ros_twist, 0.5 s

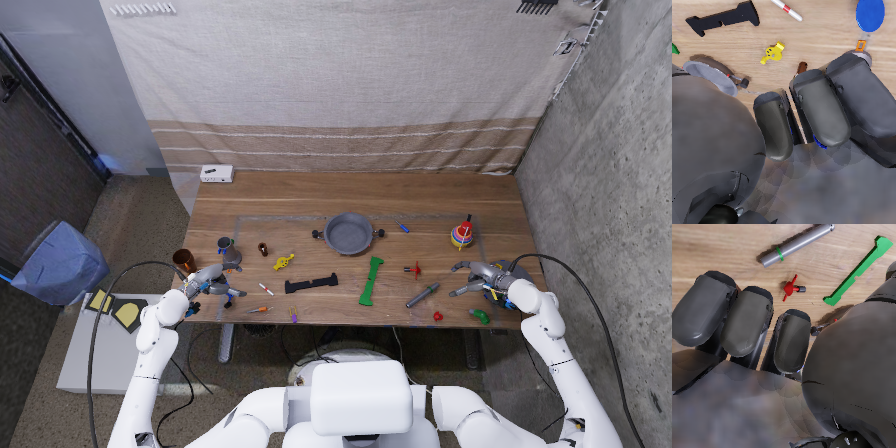R 392 -339 234, -12 54 -83, -87 34 35, 95, tips -63 -111 232, -68 -224 231, -22 -142 136, 2 -144 130, 17 -149 127. L 394 364 256, -11 -56 -82, 87 34 -35, 95, tips -84 117 213, -89 228 212, -40 150 120, -16 154 117, 1 158 112. Camera -108 40 1402, 54 1 -84, -1 -100 -2

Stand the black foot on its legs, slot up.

right_twist: {linear: {x: -0.027, y: -0.046, z: 0.006}, angular: {x: -0.11, y: 0.03, z: 0.04}}
right_gripper: {position: 0.095}
right_thumb: {thumb_x: 0.000, thumb_y: 0.000, thumb_z: 0.000}
right_index: {index_x: 0.000, index_y: 0.000, index_z: 0.000}
right_middle: {middle_x: 0.000, middle_y: 0.000, middle_z: 0.000}
right_ring: {ring_x: 0.000, ring_y: 0.000, ring_z: 0.000}
right_little: {little_x: 0.000, little_y: 0.000, little_z: 0.000}
left_twist: {linear: {x: -0.032, y: 0.024, z: -0.023}, angular: {x: 0.14, y: 0.04, z: -0.05}}
left_gripper: {position: 0.095}
left_thumb: {thumb_x: 0.000, thumb_y: 0.000, thumb_z: 0.000}
left_index: {index_x: 0.000, index_y: 0.000, index_z: 0.000}
left_middle: {middle_x: 0.000, middle_y: 0.000, middle_z: 0.000}
left_ring: {ring_x: 0.000, ring_y: 0.000, ring_z: 0.000}
left_little: {little_x: 0.000, little_y: 0.000, little_z: 0.000}
